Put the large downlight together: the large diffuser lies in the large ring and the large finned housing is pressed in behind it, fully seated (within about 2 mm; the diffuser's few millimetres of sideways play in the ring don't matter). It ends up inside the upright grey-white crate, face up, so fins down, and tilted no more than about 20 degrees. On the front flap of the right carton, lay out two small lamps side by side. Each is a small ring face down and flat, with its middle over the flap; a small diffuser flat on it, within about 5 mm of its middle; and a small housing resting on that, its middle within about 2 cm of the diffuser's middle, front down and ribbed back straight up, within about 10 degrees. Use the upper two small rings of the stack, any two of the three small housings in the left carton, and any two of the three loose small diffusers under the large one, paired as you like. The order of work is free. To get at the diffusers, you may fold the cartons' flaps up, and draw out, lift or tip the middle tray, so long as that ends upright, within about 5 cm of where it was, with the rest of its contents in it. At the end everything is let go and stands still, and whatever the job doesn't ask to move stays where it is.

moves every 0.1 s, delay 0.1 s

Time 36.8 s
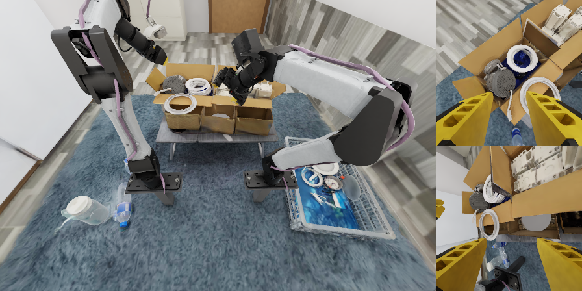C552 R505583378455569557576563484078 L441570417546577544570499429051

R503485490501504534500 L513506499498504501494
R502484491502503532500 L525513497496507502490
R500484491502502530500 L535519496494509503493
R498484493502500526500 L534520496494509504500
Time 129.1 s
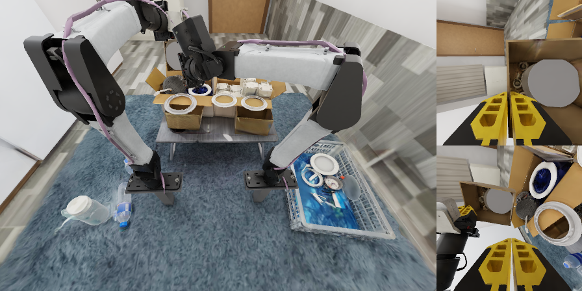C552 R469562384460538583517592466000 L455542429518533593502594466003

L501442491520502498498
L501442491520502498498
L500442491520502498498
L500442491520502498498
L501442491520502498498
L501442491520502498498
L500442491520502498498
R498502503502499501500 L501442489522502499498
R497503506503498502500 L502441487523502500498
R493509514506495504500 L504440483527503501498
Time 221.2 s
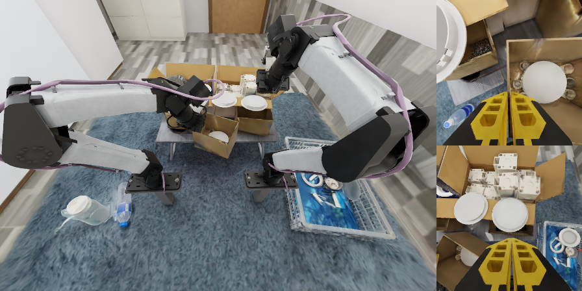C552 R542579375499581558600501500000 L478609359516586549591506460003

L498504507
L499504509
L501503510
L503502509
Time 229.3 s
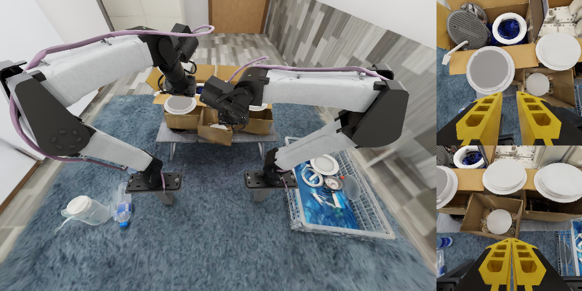C552 R510597357499575566600501500000 L468584377505584554599503487022

R481534490508506498500 L483495492496504504539
R486537496510507499500 L483498497496506504539
R490537499510506500500 L484500500496508503520
R490538502511505501500 L483500510497513502500
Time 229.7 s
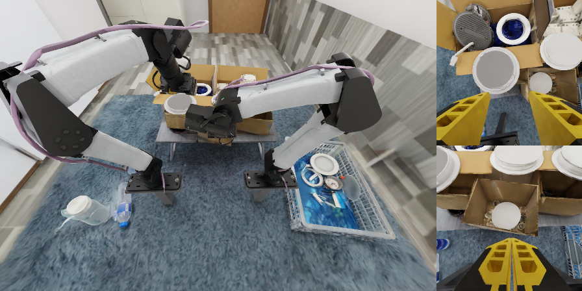C552 R502608352503572569600498498000 L464582378505585553599503485060

R490539504511503501500 L482500519497517501500
R492536506511503501500 L483500524497519500500
R496528510509502501500 L486499526498522500500
R498520514508501501500 L489498527498525499500
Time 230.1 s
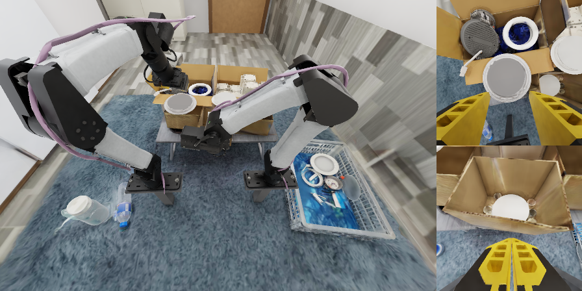C552 R497621353504567574600499495000 L456582387509586551598502478060

R501516517507501500500 L489498527499526498500
R505512520506501498500 L489498528499526497500
R508509522505500496500 L489499527498526497500
R510505521504500495500 L490498525498526497500
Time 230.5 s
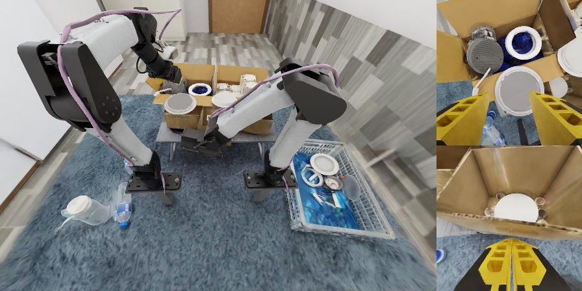C552 R495626357502565576600504494000 L449582400520585548592500462060

R510503520504499495500 L491500522497526496500
R511503520503499495500 L491501519496526496500
R512503519503499495500 L492501517495525495500
R512502520502499495500 L494505516494523495500
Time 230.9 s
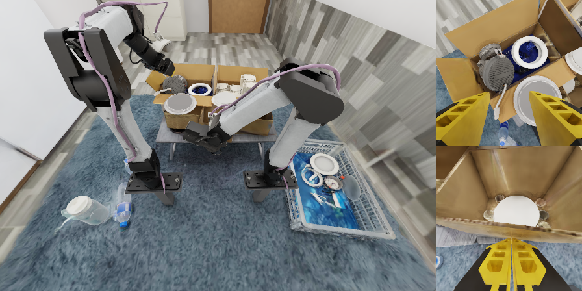C552 R496626363502563577600504494000 L442580415531584545583499445060

R510502518501499496500 L498509510493520495500
R509502515501499496500 L502510502493517496500
R508502512500498497500 L505512497492513496500
R508503510500498497500 L506511495493510496500
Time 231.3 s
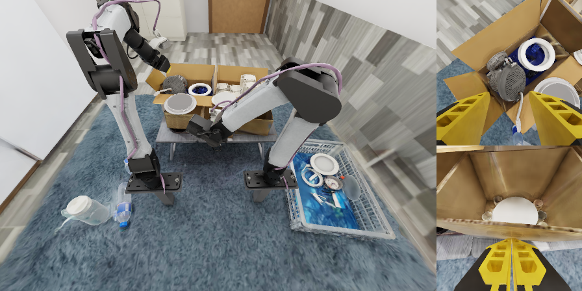C552 R497626369503562578600502494000 L437582425539583539574497432060

R508504508500499497500 L506511495493508496500
R507504507 L506512493493506496500
R507504505 L507511492493504496500
R508505505 L507510491493504497500
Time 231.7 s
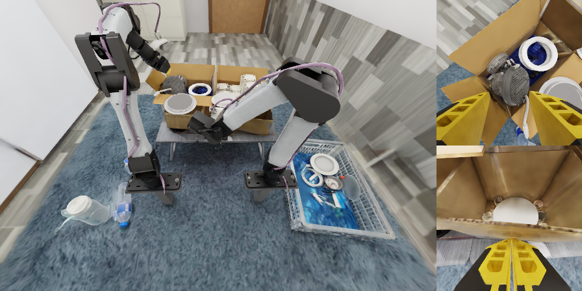C552 R497626372503561579600502495000 L437585428541584536570496429060

R508505504 L507509492493503497500
R508506503499500497500 L507510493494503497500
R508506501498500497500 L507510492493503497500
R508506500498500497500 L508509491494503497500
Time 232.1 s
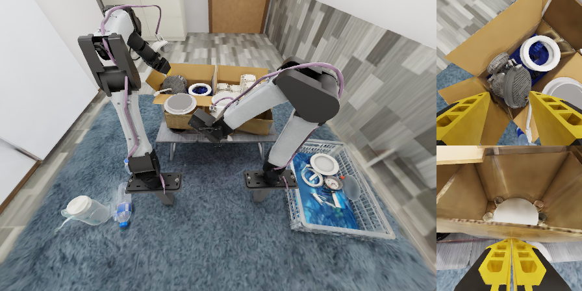C552 R497625373503561579600502495000 L437586429542584535570495428060

R508506500499500497500 L508508491494503497500
R508506500 L508506489494502497500
R508506499 L508506489494503497500
R508506499 L508506489494503497500
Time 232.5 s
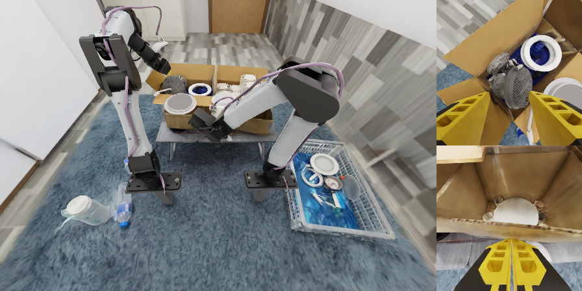C552 R497625374503561579600502495000 L437587430542584535569495428060

R508506499 L508506489494503497500
R508506499 L508505489494502497500
R508506499 L508504489494502497500
R508506499 L507503489495502497500
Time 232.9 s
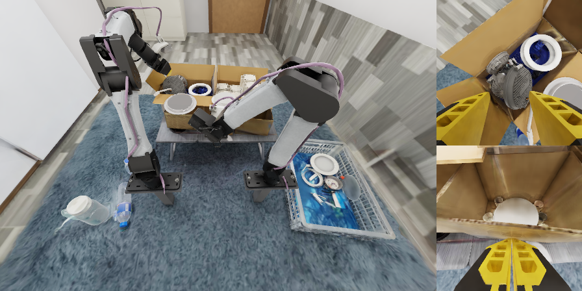C552 R497625374503561579600502495000 L437588429542584534569494428060

R508506499 L507503490495502497500
R508506499 L507503490496502497500
R506504499 L507503490496502498500
R503502499 L506503491496502498500
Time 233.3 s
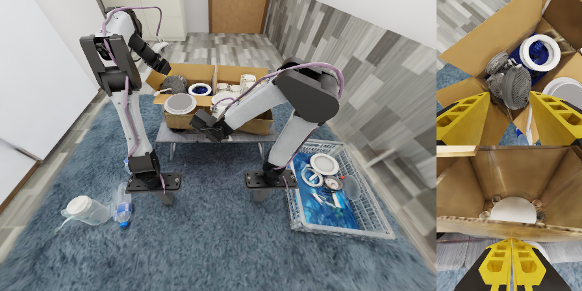C552 R499627373504562579600501495000 L437588429543584534569494428060

L506504491495502498500
L506504490495502498500
L506503491496502498500
L506503491496502498500
L506503491496502498500
L506503491496502498500
L506503491496502498500
L506503491496502498500
L505503491496501498500
L504503493496501498500
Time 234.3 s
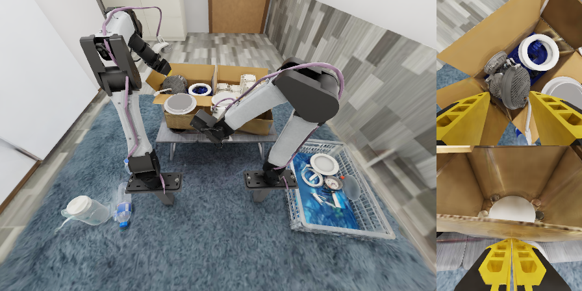C552 R499627373504562579600500495000 L438588428544584532568492427060

L503503495497500499500
L502502496
L501502497
L501502497
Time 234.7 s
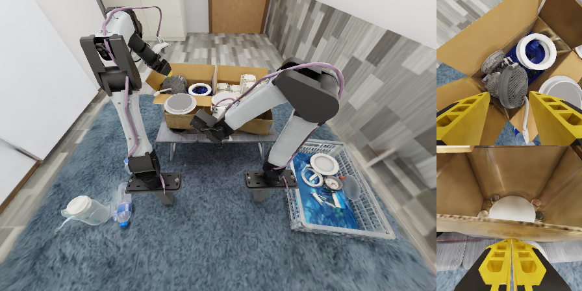C552 R499627373504562579600500495000 L438588427544584531568491427060

L502508499499501500500
L503513500
L503521501499502500500
L504523503500503500500
L504519504501503500500
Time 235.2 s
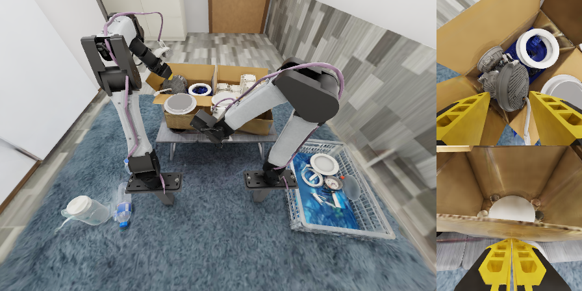C552 R499627373504562578600500495000 L438593427545585528568488427060

L504515504502502500500
L503512503
L503510502
L503505501
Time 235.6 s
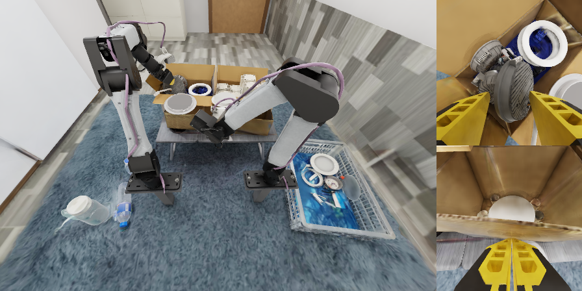C552 R499627373504562578600500495000 L438599427545585527566488426060

L502502501
L503500500502501500460
L503497500502501500460
L498497502503500503460
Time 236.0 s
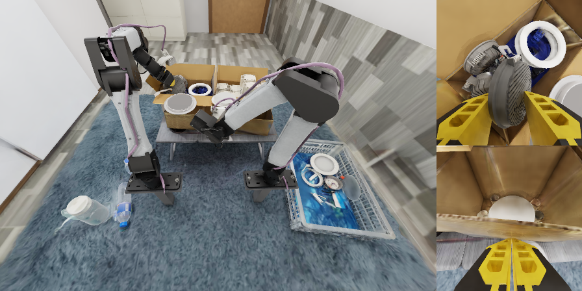C552 R499627373504562578600500495000 L441600426550583525565484425035

L491505508504499506474
L486507513506498509478
L484507514506498509479
L484507515506498510479
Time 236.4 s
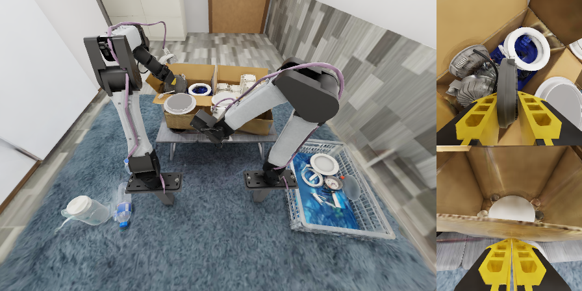C552 R499627373504562578600500495000 L444598424554581522562479425022

L484507515507498510480
L485507513507498510490
L486507512507498510490
L489506509507498510490
L491505506506498510490
L493504504506498510490
L493504503505497510490
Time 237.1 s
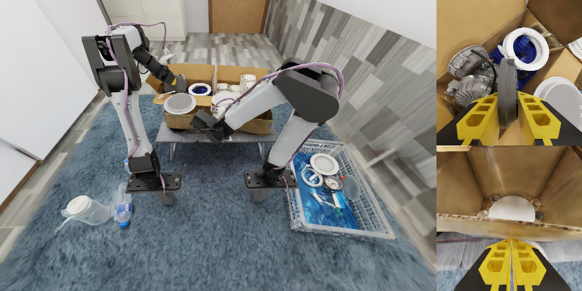C552 R499627373504562578600500495000 L445598423554581524562480424021

L493503502504497510490
L494502501503497509490
L495501499502497508490
L496499498502497508490
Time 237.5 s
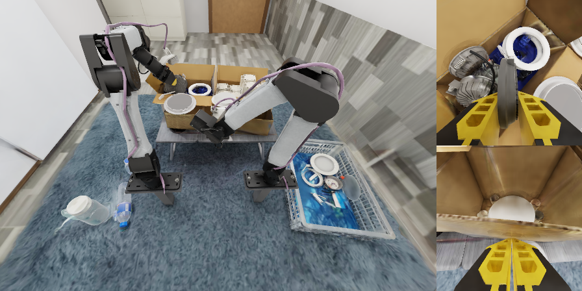C552 R500627373504562578600500495000 L445598423552582526563484424021

L496499498501497507490
L495500498501497506490
L495500498501498505490
L495500498501498505490
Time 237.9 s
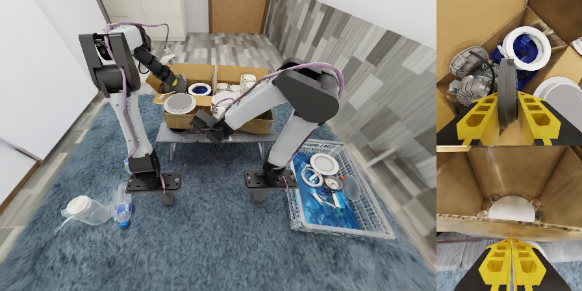C552 R500627373504562579600500495000 L445598423550582527563486424021

L495500498500498505490
L495500498500498505490
L495500498500498505490
L495500498500498505490
L495500498500498505490
L495500498500498505490
L495500499500498504490
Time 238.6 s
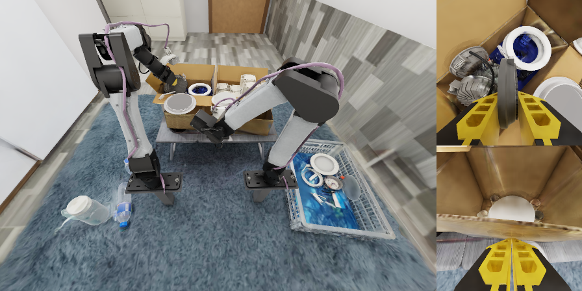C552 R500627373504562579600500495000 L446598423549583527564487424021

L495500499500498503490
L496501499
L496500499
L496500499
L497500499
L497500499
L497500499
L497500499
L497500499
L497500499
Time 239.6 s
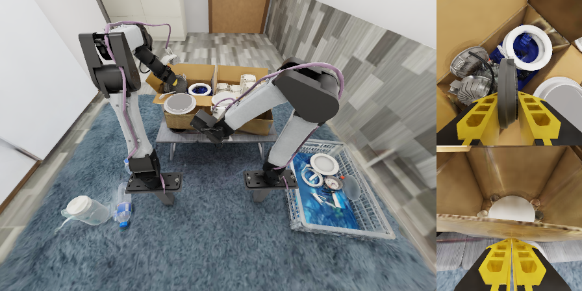C552 R500627373504562579600500495000 L446597422547584528564489424021

L497500499
L497500499
L497500499
L497500499
R500493495 L498495500
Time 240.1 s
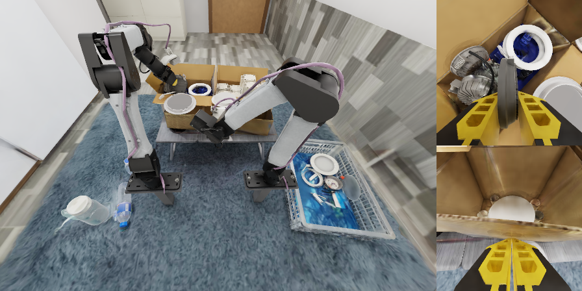C552 R500627373504562579600500495000 L446597422547584528564489424021

R501487490 L498490500501500500490
R502471479500500501500 L498478501503500500490
R502456471500501503500 L498465503506500500490
R503449475499502509540 L500454505508500498490
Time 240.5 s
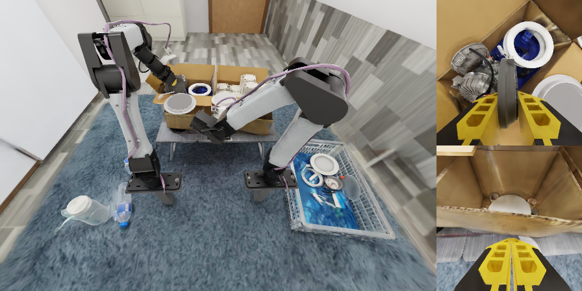C552 R500623369504562578600498496000 L444597422544586527566490425021

R508451482498505513540 L505446506510501496490
R514460493497506516540 L508444504510502495490
R512465499495505519531 L510446502509502494490
R508467503494504523522 L513453498506501491490
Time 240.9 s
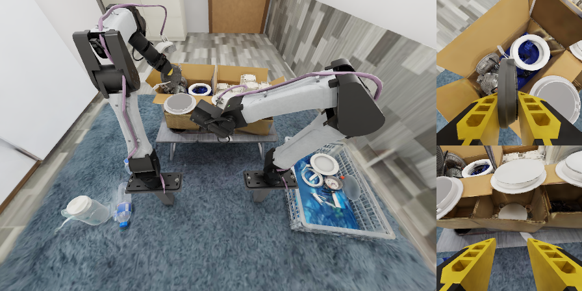C552 R501607364496561579599513494056 L442583424541584535567499426021

R503466505493503526507 L516461496502499488490
R498465504493502528500 L523473492497495483490
R495464504493501529500 L530480489493493477490
R494464503493500530500 L535485487491491474490
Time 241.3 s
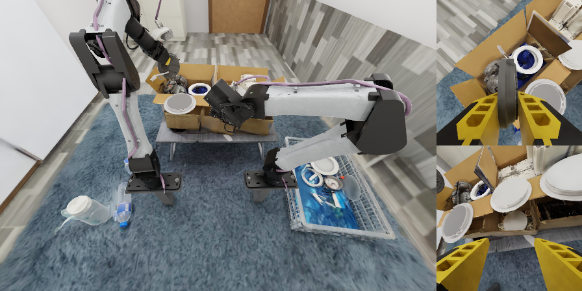C552 R506597367487561578592536487070 L443573422542582539571497430021

R494462503493499530500 L539481484491489472490
R493461503494498531500 L541474483493488471490
R492459503494498531500 L543469486496488470490
R491458503495498532500 L542468488496488470490
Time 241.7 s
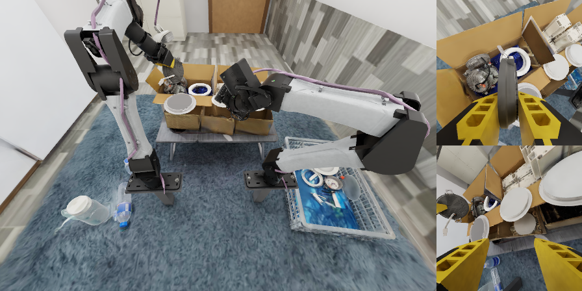C552 R508587370476559577579558481070 L449575416550580534579475444021

R490456504495497533500 L541470490496488469490
R490455503496497533500 L541472491495488469490
R490452504497497534500 L540473491495488469490
R488449503498496535500 L540470491495489470490
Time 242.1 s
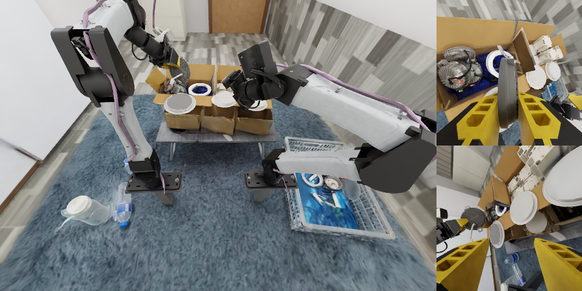C552 R511577372465554576560576474070 L457573411558573536581454463021

R489447504499497535500 L539468491496489470490
R489445504499496535500 L539467491496489470490
R489443504500496535500 L539468490496489470490
R489446505501496534500 L538468491496489470490
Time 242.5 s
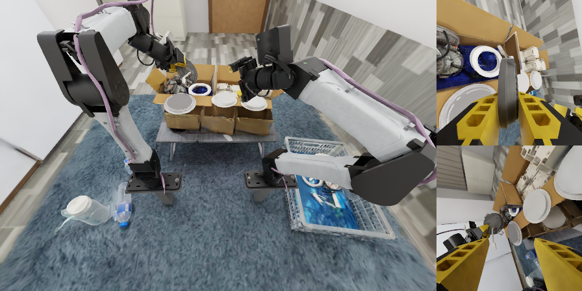C552 R513567375455546577535588468070 L465571406565564541575436483021

R487449505501496533500 L536469492496489470490
R481463508502495527500 L533473495497489470490
R477472511503495521500 L531477498498489471490
R477480511505494515500 L529480500498488471490
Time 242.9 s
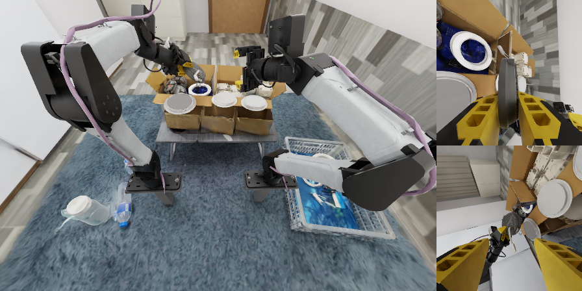C552 R512558378448535578511593466070 L472571401569555547561420503021

R479489511504495511500 L527481502499488472490
R481494508504495508500 L524481503500487473490
R483492505504495507500 L523480504501486474490
R485490504505495506500 L522479504502486474490
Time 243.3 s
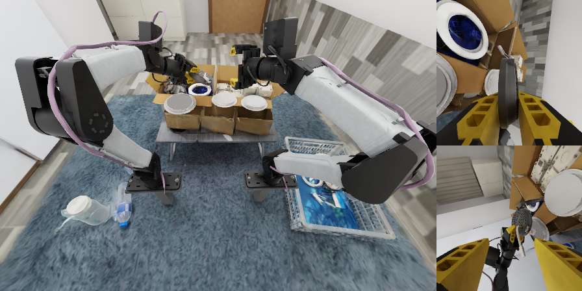C552 R509559382446532578506594465070 L478575398571546554541411521021

R488488503505495505500 L521477504503487475490
R489488501505495505500 L517474506505490479490
R490489500504495504500 L515472506506492482490
R490489499504495504500 L514471506506493484490
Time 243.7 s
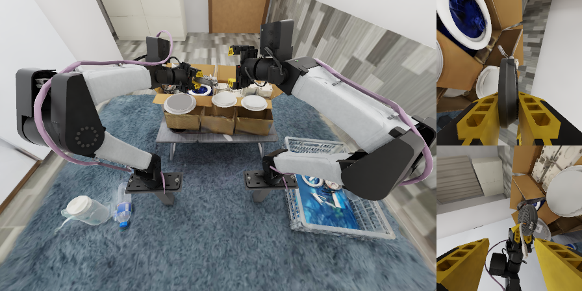C552 R508560383445531578505594466070 L483579397568538562521408533021

R490490499504495504500 L514474502506495484490
R490490499504495504500 L512475502507498487490
R491490499503495504500 L512476501507498488490
R491490499503495504500 L513476501507498488490
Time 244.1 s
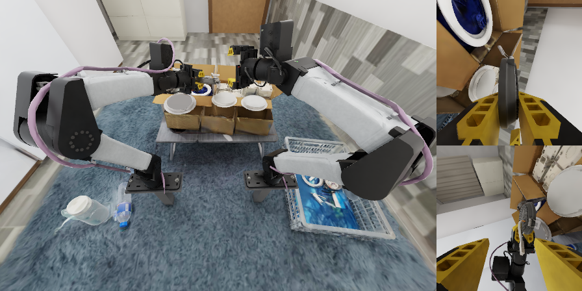C552 R507560383445530578504594466070 L484579397565534568510408537021

R491489499503495504500 L514476500507499489490
R491489499503495504500 L513476500507499489490
R491489499503495504500 L511476500507501491490
R491489499503496504500 L510476500508503493490
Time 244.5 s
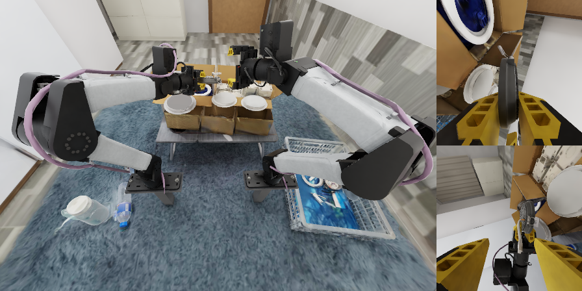C552 R507560383445531578504594466070 L486579397563531571502408539021

R491489499504496504500 L509476500508504494490
R491489499504496504500 L510476500508505495490
R492489499504495504500 L510476499509505495490
R492489499503496504500 L510476499509505495490
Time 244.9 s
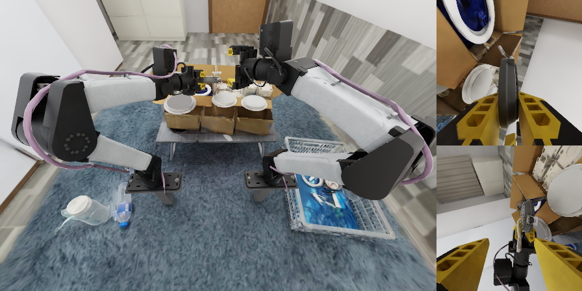C552 R507560383445530578504594466070 L486579397562531572500408540021

R492490499503496504500 L510477499509505495490
R492490499503496504500 L510476499509505496490
R492490499503496503500 L511476499509505496490
R492490499503496503500 L511476499509505496490
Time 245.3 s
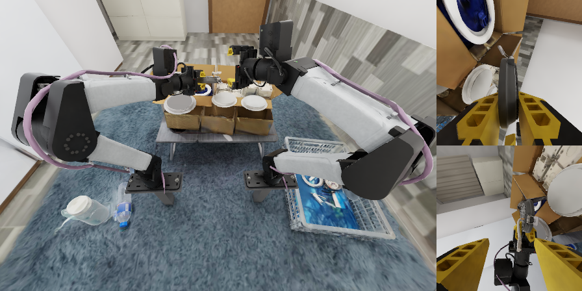C552 R507560383445530578504594466070 L485579398562531572500408539021

R492490499503496503500 L511476499509506496490
R492490499503496503500 L511476499509506496490
R492490499503496503500 L511476499509506496490
R493490499503496503500 L510476499509506496490
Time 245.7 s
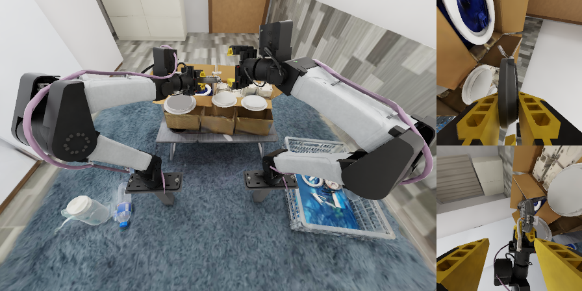C552 R507560383444530577504594466070 L485579398561531573500408539021

R495490499503497503500 L510476499509506496490
R496492499503497503500 L510476499509506496490
R497493499502498502500 L511476499509506496490
R498494499 L511476499509506496490
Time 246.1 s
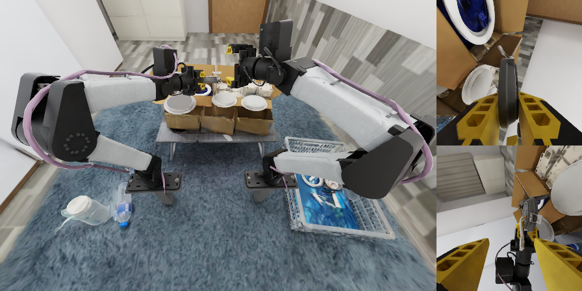C552 R506558383443528577503595468070 L485579398562531573500408539021

R498496499 L510477499508505496490
R498496499 L510478499508505496490
R498496499 L510479499507505496490
R498496499 L509479499507505496490
R498496499 L509479499507505496490
R499496499 L509479499507505496490
R499496499 L509479499507505496490
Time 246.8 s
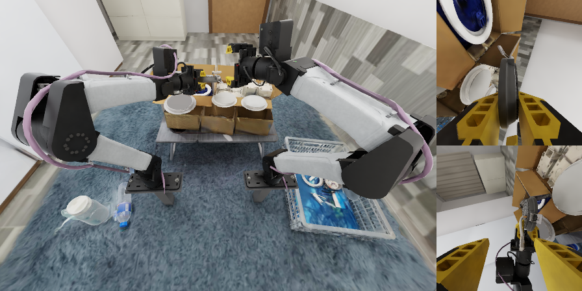C552 R506558383442527577503595469070 L486579398562530573499408538021

R499497499 L509479499507505496490
R500497500 L509479499507505496490
R500497500 L508481499507505497490
R500497500 L506484499505504497490
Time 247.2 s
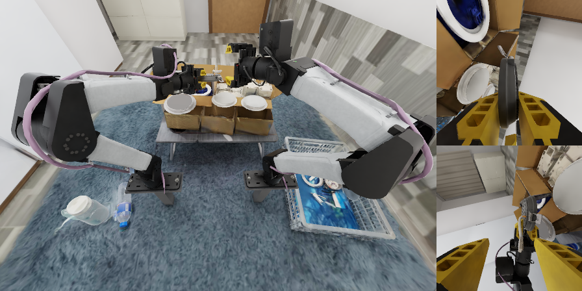C552 R505558383442527577503595469070 L487577398564527572499407536021

R500497500 L504488500504502498490
R500497500 L503490500503501499490
R500497500 L502492501
R500497500 L501492501
